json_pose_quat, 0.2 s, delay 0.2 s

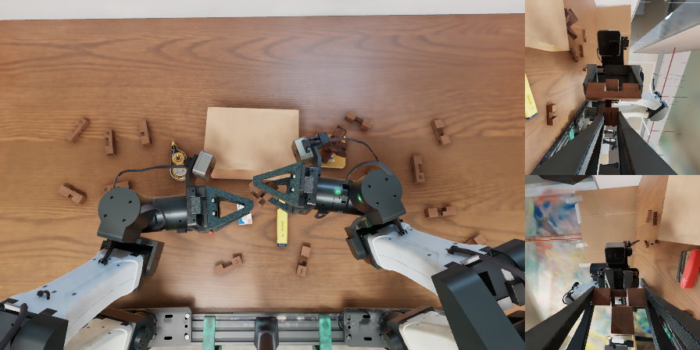R 256 12 194, 13 99 2, -2 2 -100, 61. L 221 34 193, 9 -100 -1, 2 -1 100, 17. Camera 145 4 705, 25 1 -97, 0 -100 -1
{"right": {"position": [0.256, 0.012, 0.194], "rotation": [0.713, -0.698, 0.051, -0.038], "gripper": 0.061}, "left": {"position": [0.221, 0.034, 0.193], "rotation": [0.702, 0.710, 0.038, 0.023], "gripper": 0.017}}

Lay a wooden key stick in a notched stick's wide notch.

{"right": {"position": [0.259, 0.008, 0.195], "rotation": [0.713, -0.697, 0.056, -0.044], "gripper": 0.020}, "left": {"position": [0.231, 0.045, 0.195], "rotation": [0.703, 0.708, 0.048, 0.044], "gripper": 0.000}}
